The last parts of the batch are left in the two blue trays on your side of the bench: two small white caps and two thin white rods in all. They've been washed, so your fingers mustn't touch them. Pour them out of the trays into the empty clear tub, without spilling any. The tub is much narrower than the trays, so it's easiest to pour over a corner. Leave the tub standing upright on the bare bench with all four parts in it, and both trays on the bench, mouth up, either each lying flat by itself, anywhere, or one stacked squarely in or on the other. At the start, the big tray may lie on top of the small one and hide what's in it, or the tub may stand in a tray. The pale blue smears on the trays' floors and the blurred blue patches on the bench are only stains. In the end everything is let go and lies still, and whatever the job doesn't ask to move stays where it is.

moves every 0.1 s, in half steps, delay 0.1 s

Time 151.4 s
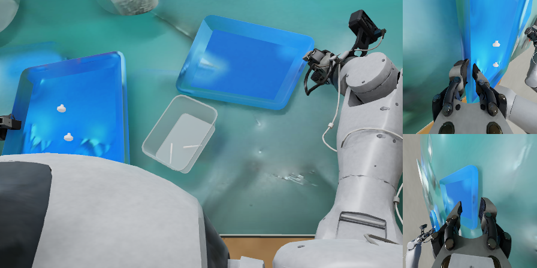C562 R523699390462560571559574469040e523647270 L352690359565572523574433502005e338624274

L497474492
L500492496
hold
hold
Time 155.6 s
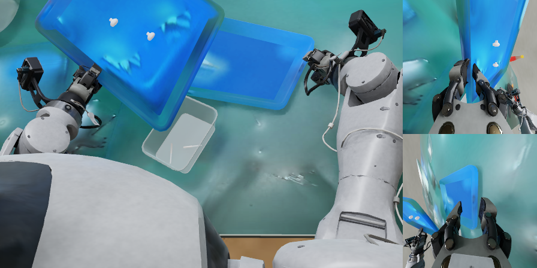C562 R523699390462560571559574469040e523647270 L408671380514537592566427520005e371645247

L501496494504500502496
L503496494504500504496
L503496494
L503496494504502502496
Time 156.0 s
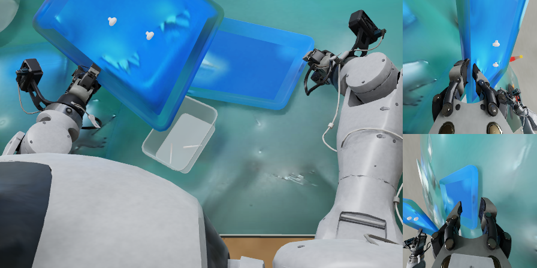C562 R523699390462560571559574469040e523647270 L408670379513534593567428517005e371645246

L501496494506500503496
L501498494
L503498494502500502496
L501496494504500502496
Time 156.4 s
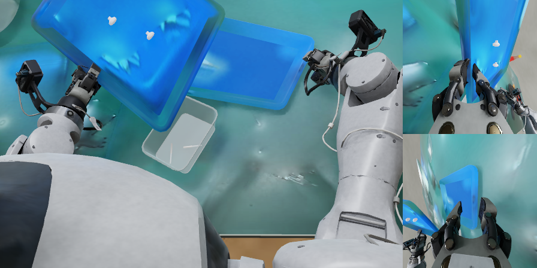C562 R523699390462560571559574469040e523647270 L408669378513531594568428515005e371645245

L501496494506502503496
L503498494
L501498492504500504496
L501496492
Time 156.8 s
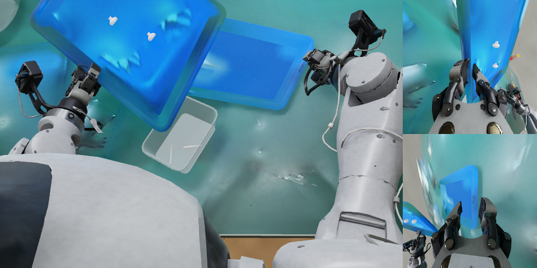C562 R523699390462560571559574469040e523647270 L409667377512527595570429511005e371644243

L503498494504500502496
L501496494504500504496
L501500492504500504496
L503498492
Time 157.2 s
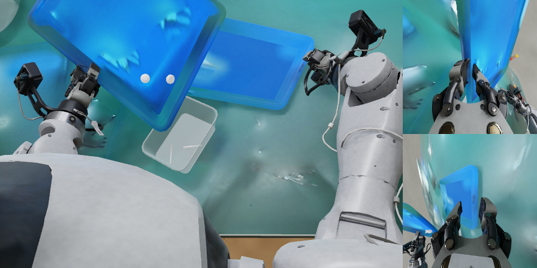C562 R523699390462560571559574469040e523647270 L409666376512524596571430509005e371644242

L503498494504500502496
L501498494
L501502494502500502496
L500504496
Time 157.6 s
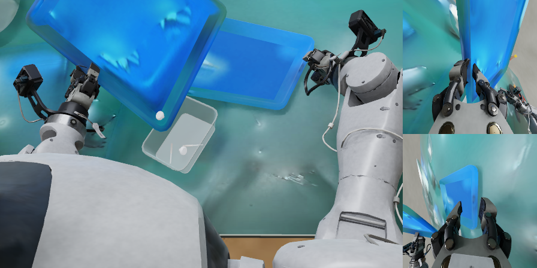C562 R523699390462560571559574469040e523647270 L409665375511522597571430507005e371644241

L500504498
L500506498
L500504498
L500504498
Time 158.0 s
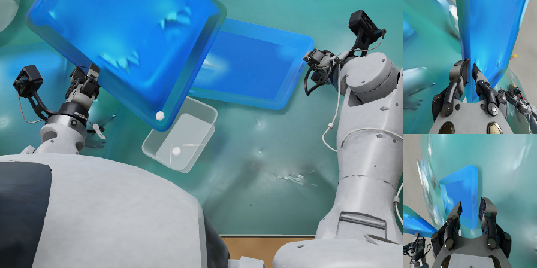C562 R523699390462560571559574469040e523647270 L410665375511521597572430507005e371644241

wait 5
L506498497506502497496
L511494495514504496496
L519494488523506493496
L524492483531508490496
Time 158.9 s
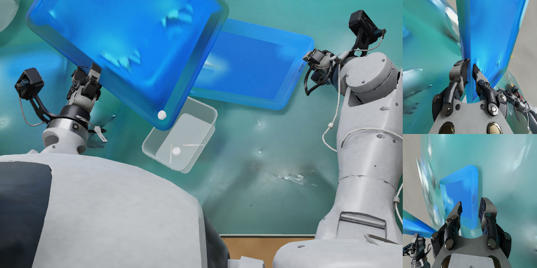C562 R523699390462560571559574469040e523647270 L411663374514513598570429499005e371644240

L526496479531508490496
L526498479531508492496
L521492473534506496496
L516484466536504500496
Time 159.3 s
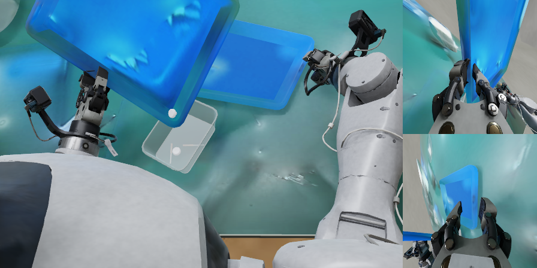C562 R523699390462560571559574469040e523647270 L417660369520484596565428474005e372644241

L513482458537502504496
L511482453537502506496
L511486451537500508496
L510488449537500508496
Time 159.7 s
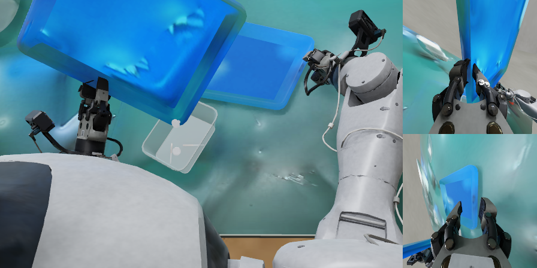C562 R523699390462560571559574469040e523647270 L419656358523458588567441454005e373645242

L510494461529500505496
L507498473521500504496
L503498490510500501496
hold
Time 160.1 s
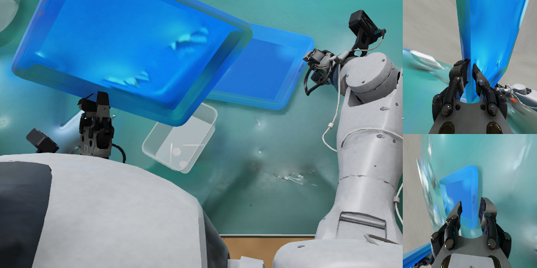C562 R523699390462560571559574469040e523647270 L420655352524445580568451446005e374645245

hold
hold
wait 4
L495496507494500499496
L487490511486500498496
